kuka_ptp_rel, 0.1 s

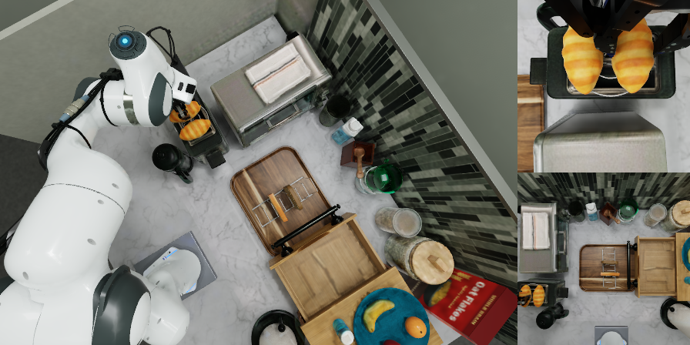R joints 26 8 28 -118 -4 124 59, 338 463 232, 0 0 -100, 5 100 0, 49. Camera 398 90 1043, 6 8 -100, 86 -52 1

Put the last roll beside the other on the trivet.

PTP_REL {A1 0.02, A2 0.03, A3 -0.01, A4 -0.09, A5 -0.02, A6 0.14, A7 0.02}
GRIP(14.1)
